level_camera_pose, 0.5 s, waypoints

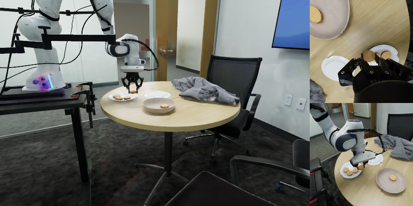R -139 355 1197, -1 100 0, -100 -1 -1, 47. Camera 415, 0 34 94, 100 0 0
R465589549499600500400499499047

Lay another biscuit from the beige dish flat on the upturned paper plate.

R453591565500600500400500505006
